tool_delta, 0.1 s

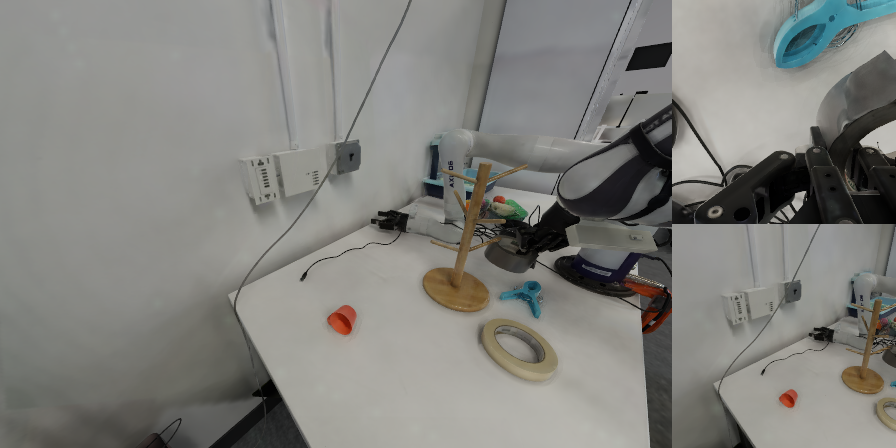R 493 360 475, -8 94 34, -99 -12 9, 17. Camera 454, -3 45 89, 100 6 0

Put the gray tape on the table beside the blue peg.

R473502561512502493483
